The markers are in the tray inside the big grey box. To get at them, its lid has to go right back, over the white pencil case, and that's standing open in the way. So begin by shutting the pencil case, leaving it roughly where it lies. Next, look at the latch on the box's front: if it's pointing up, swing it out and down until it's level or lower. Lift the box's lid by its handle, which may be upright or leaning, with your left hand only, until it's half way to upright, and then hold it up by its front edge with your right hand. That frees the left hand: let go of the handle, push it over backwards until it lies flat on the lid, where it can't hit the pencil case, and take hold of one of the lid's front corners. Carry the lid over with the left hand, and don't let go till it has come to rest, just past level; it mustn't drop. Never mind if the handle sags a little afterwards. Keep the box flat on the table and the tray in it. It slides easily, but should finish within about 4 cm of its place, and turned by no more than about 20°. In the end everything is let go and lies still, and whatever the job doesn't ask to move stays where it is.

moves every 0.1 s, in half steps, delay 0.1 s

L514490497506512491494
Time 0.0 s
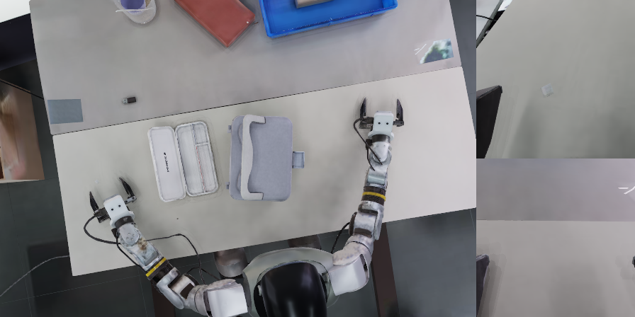C588 R605830304515533593597479492081e586801217 L415828243448534578585524546081e468804175

L527480494511526483494
L535468491517532476500
L538458494521534475500
L540460494523534473500
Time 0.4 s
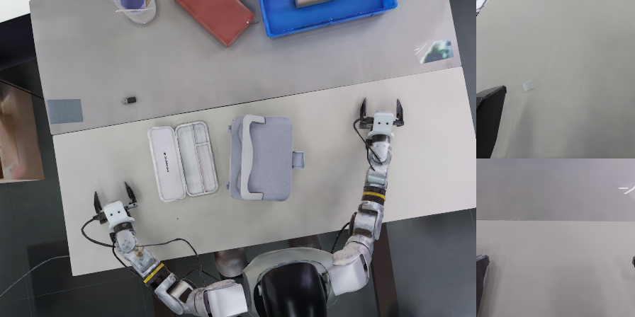C588 R605830304515533593597479492081e586801217 L419826242461535585592516536076e467803172

L537460492523534473500
L535462491521534473500
L534464487519534474500
L536464486519534474500
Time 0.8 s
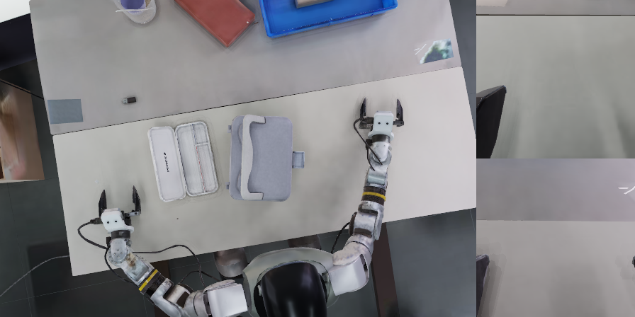C588 R605830304515533593597479492081e586801217 L427820240488529595599496513076e465800170

L536464484521534471500
L534462485521532471500
L532460487521532473500
L534462487521534473500
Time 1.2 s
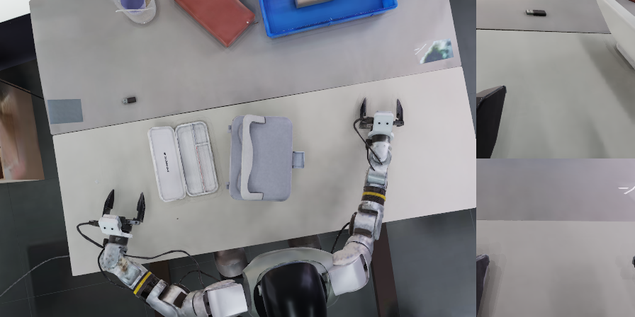C588 R605830304515533593597479492081e586801217 L434814237513519597598480491076e463798170

L534462485521534473500
L520476488512520481500
L509488494506508489500
L502494498
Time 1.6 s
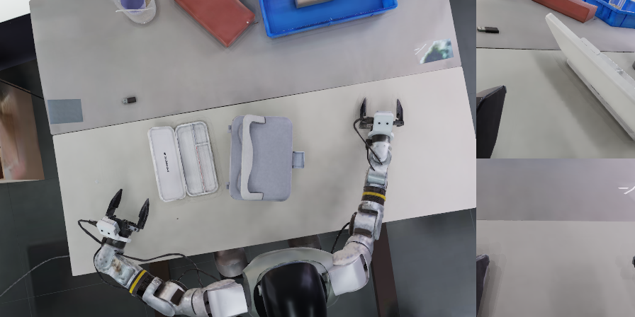C588 R605830304515533593597479492081e586801217 L438810235531508595591470473076e461797173

L500494498
L498494498
L498494498
L498496498
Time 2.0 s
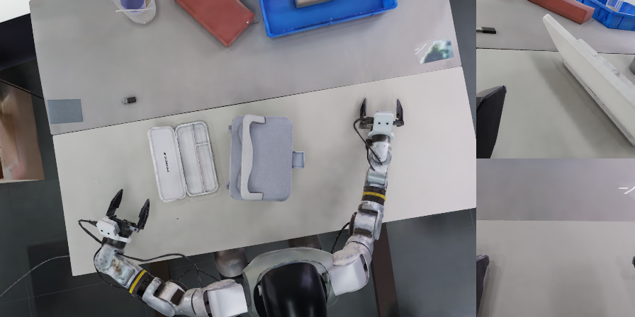C588 R605830304515533593597479492081e586801217 L438809235531507595591469472076e461797173

hold
hold
hold
hold
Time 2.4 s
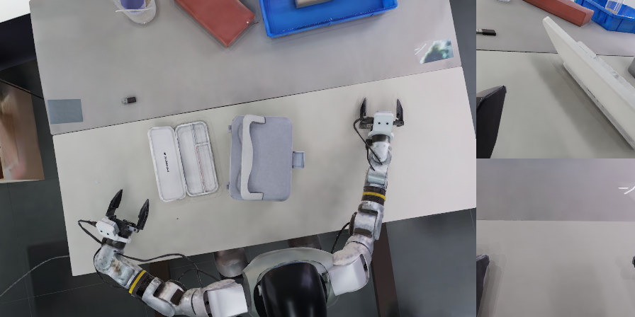C588 R605830304515533593597479492081e587801216 L438809235531506595591468472076e461797173

R483480489500484498500 L501514516498502509500
R465462481501470496500 L503528532495502517500
R452442475503458495500 L505542544491504526500
R445430481507456496500 L507548543489502527500
R446428478505456497500 L523544534490502520500
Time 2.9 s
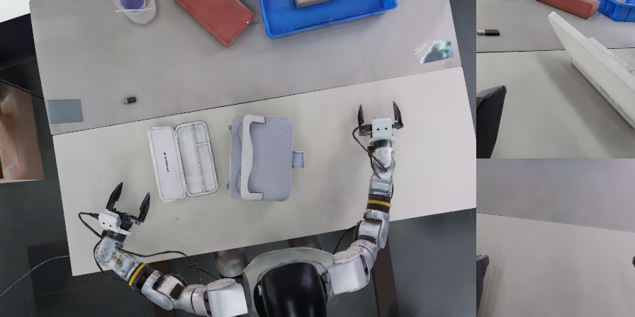C588 R600825300499534594596475510081e591802211 L438812241531511594593477472076e461797177

R446432476506456499500 L538538525492502512500
R448436476506456499500 L544518517497504507500
R450440476506456499500 L542502516
R454444475506456499500 L539486512
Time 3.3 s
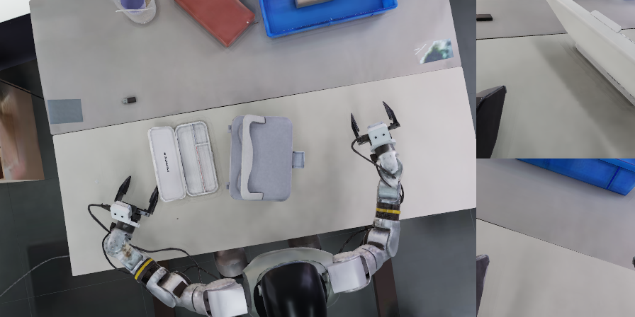C588 R590816295474534591589473535081e596799207 L443818244531516594594482472076e463799177

R455448472506456499500 L539474512
R457456472506458499500 L542468514
R457460472505458497500 L544470515
R457464472505458497500 L546474515
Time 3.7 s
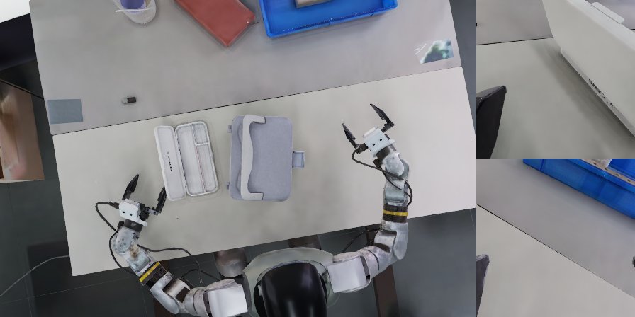C588 R581810290452534581576470558081e599796206 L449815245531517593594482472076e465801173

R455470471505458497500 L546478513e508502480
R455472471506458499500 L548486513e510504481
R457472472506458499500 L550488512
R462474475506462499500 L543468493504504499500
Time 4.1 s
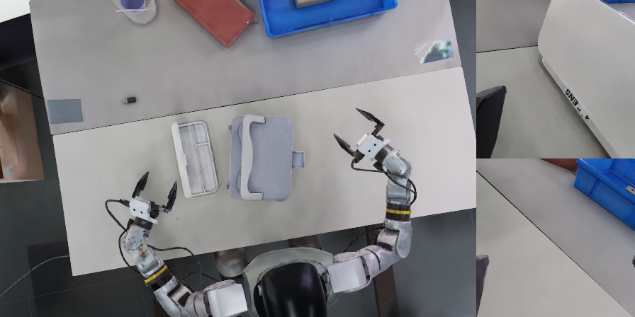C588 R572806285433535565557468576081e601793208 L457812247531517593594482472076e467801169

R466476476504466499500 L535448470502506498500
R474480481504472499500 L525436462504508497500
R476478483504472499500 L540444465505514493500
R476480483504472499500 L559460467506520489500
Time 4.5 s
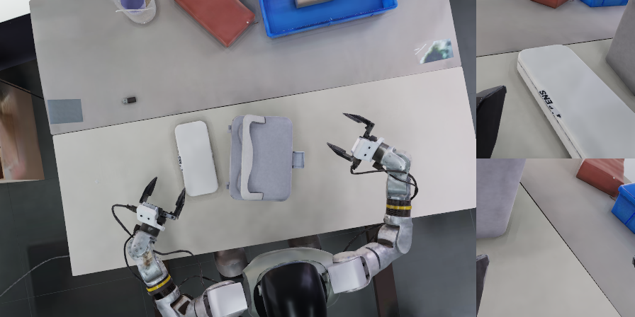C588 R565804280421536550539466586081e600792210 L463806242536517592593481468076e467799163

R476478483504472499500 L569472467505524487500
R474480483504472499500 L573472468506522489500
R474480483504472499500 L575472470506522489500
R476480483502474502500 L575470470504522489500
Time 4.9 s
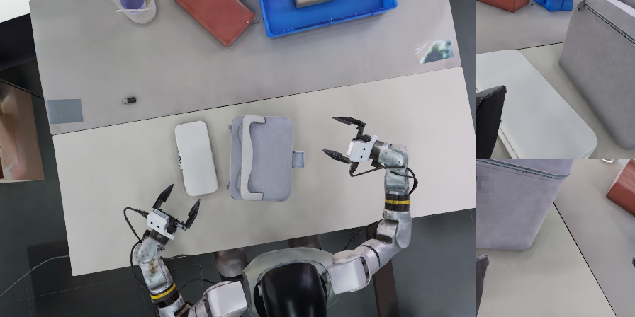C588 R560802277415538537524464590081e600791213 L472802237547514587587475457076e469798159

R476480481502474502500 L575466476504520489500
R474478481502472500500 L577464478504518489500
R474480483504472499500e500480520 L576464482504514491500
R474480483504472499500e503476522 L576464484502512491500
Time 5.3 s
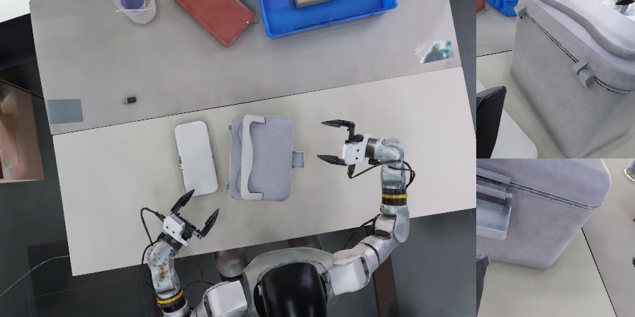C588 R554800273410540519504464593081e598790218 L487796232560508580578471445076e471798156

R474482481502472502500 L577462488500512492500
R472480481500474502500 L577460488500512492500
R483484489501484504500 L578464494500512492500
R493488497501494504500 L576468501501510494500
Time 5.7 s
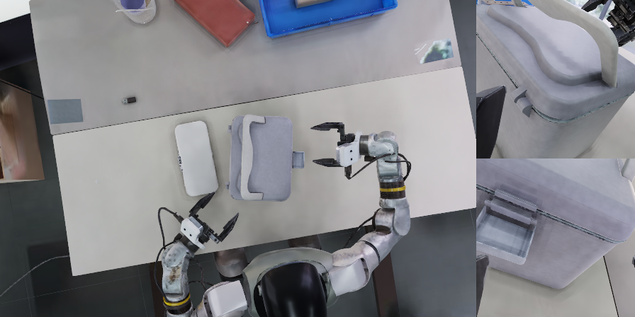C588 R550799269409542505489463592081e598787221 L498790230565506576573469440076e471798155

R500488502501500506500e509482502 L568476502499508494500
R501486506503502505500e513478501 L549486500497506495500e485498517
R501486506503502505500 L537494509497504496500e486500519
R497486507504502507500 L528496517
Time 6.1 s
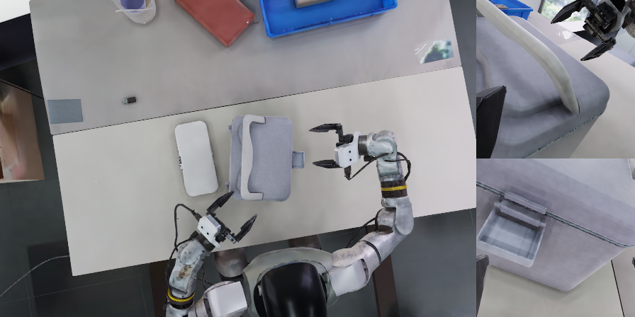C588 R549799268410543502485464592081e599785222 L509785230569505572569467436076e469800161

R501488506503502505500 L525496521
R503490505 L522502516
R503492504e508482500 L517504515
R500496502e508480500 L515504513
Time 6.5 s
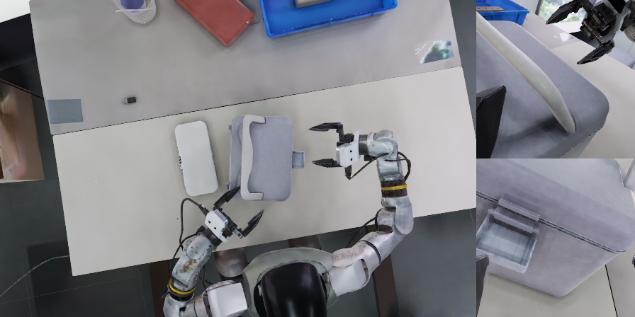C588 R549797269408540503487462592081e599784222 L514784233570504572569468435076e467800166

L513502514
R498504498 L511504514e497500513
L511502514e494498511
L506500511
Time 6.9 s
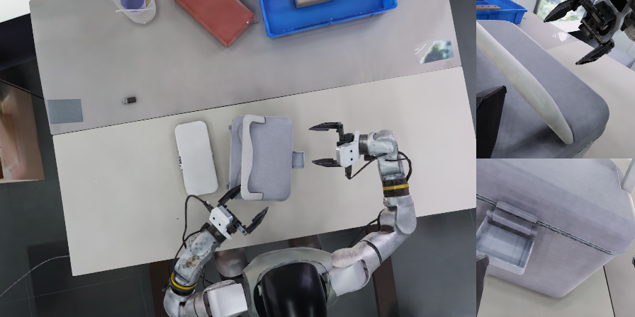C588 R549797269408540503486462592081e600783222 L516785235570505571568467435076e467801169

L502498508
hold
hold
hold
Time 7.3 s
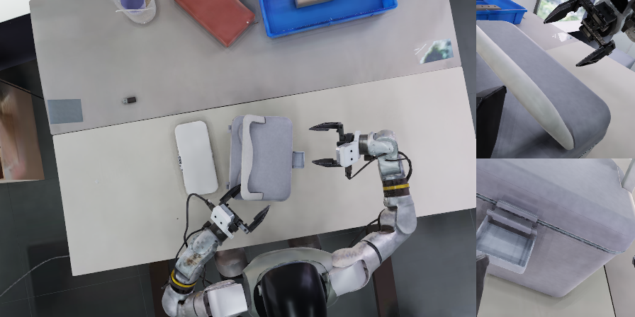C588 R549797269408540503486463592081e600782222 L517785236570504571568466435076e466801170

hold
R490484500514494499483 L499502506502498498460
R480468502530488498483 L500506508502498498460
R472458502540482498490 L501506506500498498460
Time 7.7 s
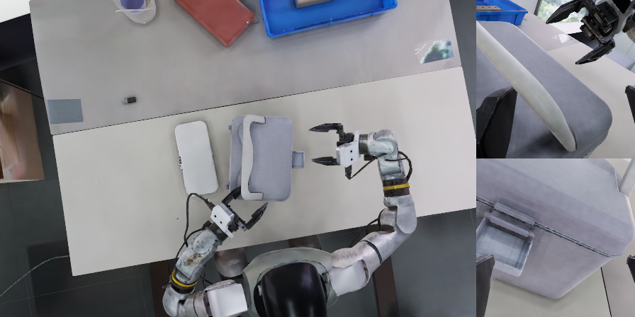C588 R548796269408539503485459590070e599782223 L517785236569504572568466436053e467801170

R472458502544480495500 L502502502500500500467
R471458500544480497500 L502500500500500500479
R471460498544480495500 L502498500502502500492
R471460500542480497500e490478520 L494486499500500492494
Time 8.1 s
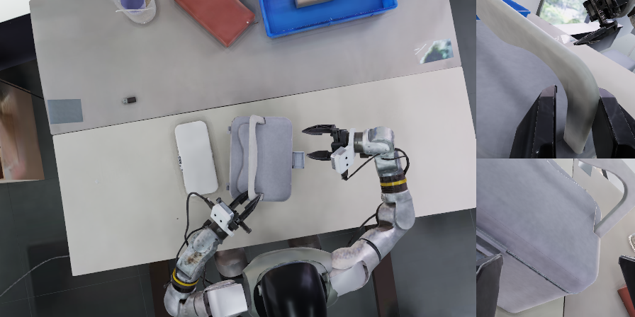C588 R543787269408540503475438574065e598780226 L517786237569504572569466436016e467802170

R469460500542480497500e488476523 L488474500501500485494e487488495
R471464500540480496500 L474460501501500475494e483484489
R469464500540480498500 L465452501502500469490
R470466502542482495500 L453446502503500465490
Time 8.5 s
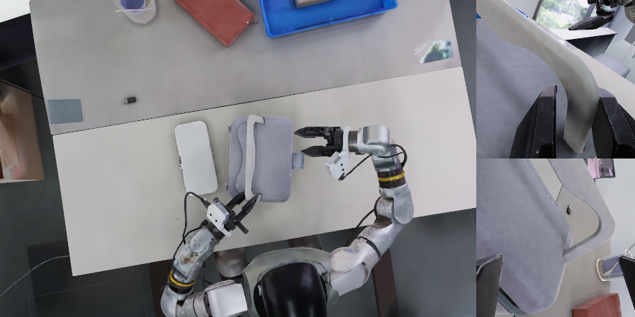C588 R538778269408539502467421551065e595776230 L514783237569499572566460436016e465800169

R472466502542482495500 L447446503503498465504
R472464502542482495500 L441454502503498465500
R472462502542482495500e475470526 L439458502503498465490
R472464504542482495500e474464524 L444468504504498471490
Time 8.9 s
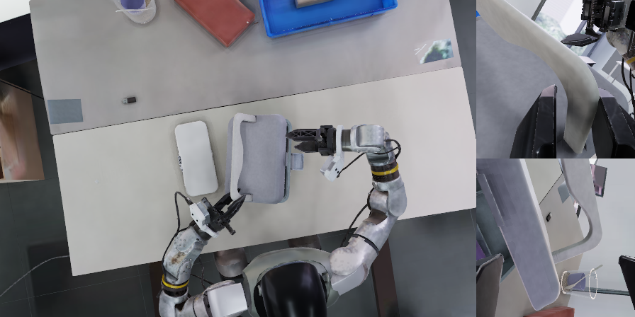C588 R532770269408539502462411525065e591774235 L506776237568486572556447437016e465798166

R472468504540482494500 L447474503503498475504
R458496505523488495500 L464482503503498483500
R452520504509494496500 L478486503504498491490
R452532504 L490488500
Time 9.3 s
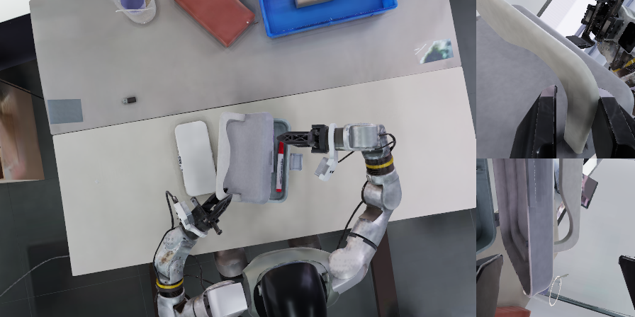C588 R526765269408540502460408503065e586769239 L499774238566478572549440437016e465798165

R468522503 L494490499504496499504
R472520502 L494490499
R474518501e495500503 L494490501504498499490
R471518500e493502504 L496490501
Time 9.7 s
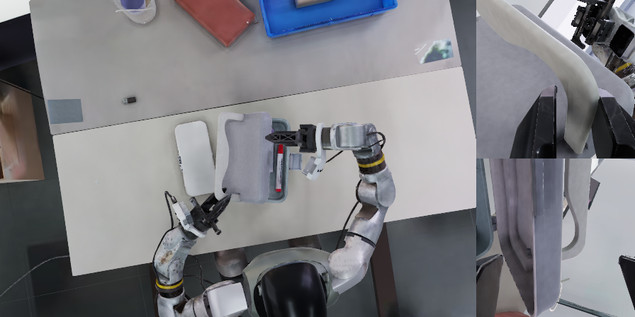C588 R521767270408540502460408502065e584770240 L499774238565477573549440437016e465798165

R478516501 L498492500502500500504
R477510499 L500492498
R479510498 L500494498502500500490
R479510498 L502496498e507508503
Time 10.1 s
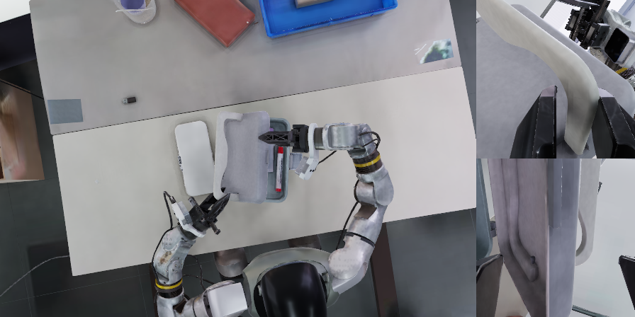C588 R518770270409541502459409503065e582771240 L498773238564477573550440438016e465798165

R480510500 L502496498502500500504e507510505
R484508499
R490506500
R494502499 L502502500500502500490
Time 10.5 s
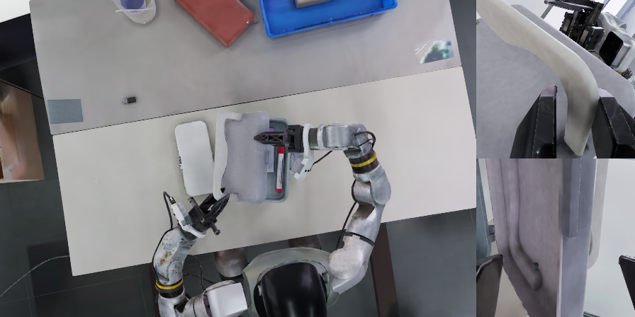C588 R515771270409541502459409503065e581772240 L498773238564476573550440437016e465799165

R494502499
R494502499 L502502500500502500504
R494502499
R496500499
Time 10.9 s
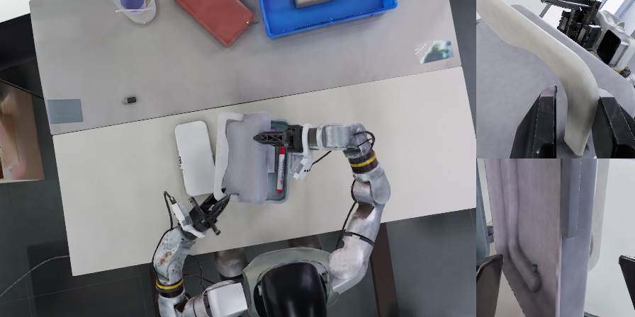C588 R515771270409541502459409502065e581772241 L498773238565476572549441436016e465799166

L500500502500500500490
L500500502
L500500500500500500504
hold
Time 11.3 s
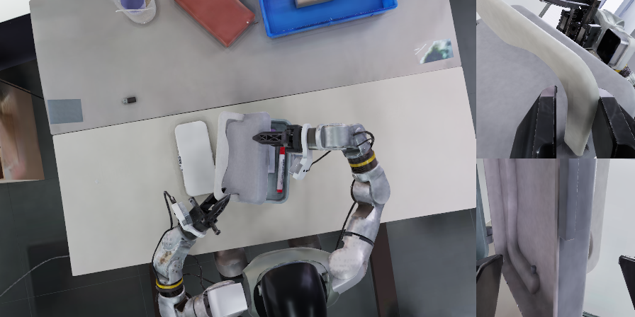C588 R515771270409541502459409503065e581772241 L498773238565476572549441436016e465799166

L500500500500498500490
R499496494500504500460
R500494490500508500460 L500500500500500500504
R502496491500508500463
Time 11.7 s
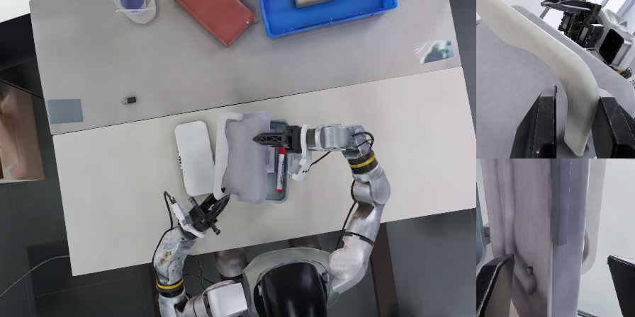C588 R514771269409541503459409503042e581772240 L498773238564476573549440437016e466799166

R504496499500506500482 L500500500500500500490
R502500502500502500493
R505502503500502500494 L500500500500500500504
R505502503500502500494
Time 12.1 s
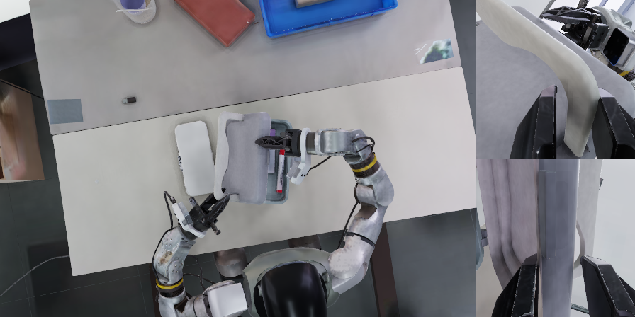C588 R514770268409541505459409504020e583772240 L498773238565476573549440437016e465799166

R505502503500502500494 L500500500500500500490
R505502503500500500504
R504502501 L500500500500500500504
R503502504
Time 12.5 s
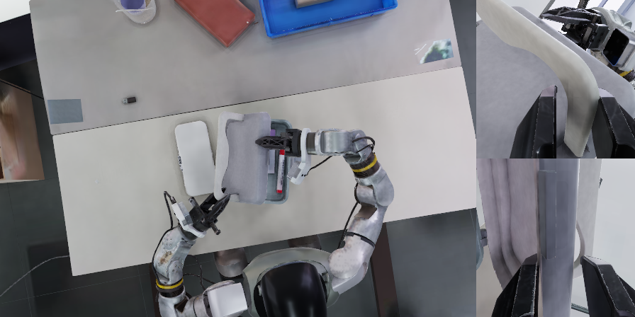C588 R514770268409541505460409503020e583772240 L498773238565476573549440437016e465799166

L500500500500500500490
hold
L498500500500500500504
L498500500500500500540
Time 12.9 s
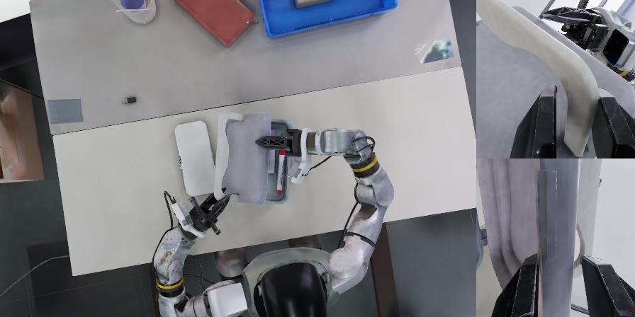C588 R514770268409540504460408503020e583772240 L498773238565476573549440437016e465799166

L500500500500500500540
L500508502496500501538
L500510502494500501518
L500506500496500501507
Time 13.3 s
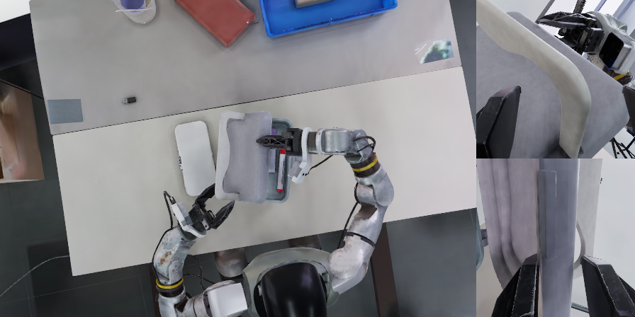C588 R515770269409541505460409503020e583772240 L498772238565475572549441436061e465799166

L500504500
hold
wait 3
L483520516501498504500
L468540533503496505500
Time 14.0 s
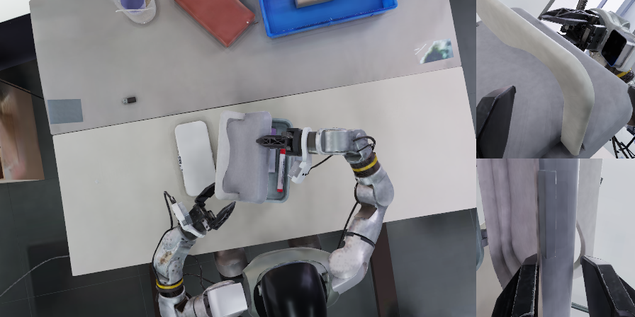C588 R514770269409541505459409503020e583772240 L498773238565476572549440436065e465799166

L470542533502496508500
L469542519505494515500
L467542507509492525500
L469552507511486534500
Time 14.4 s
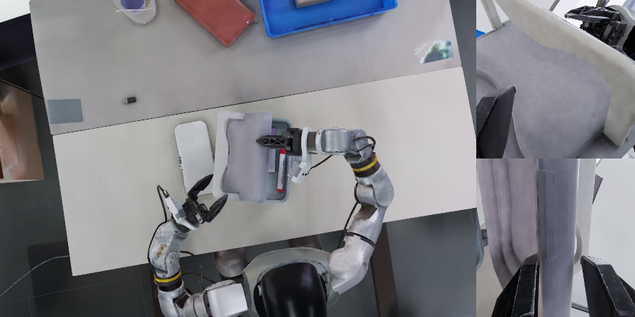C588 R514770269409541505459409504020e583772240 L493778241564477573553445436065e466800168

L477558505514484536500
L492550502512488530500
L502542502509490525500
L510532500506494521500
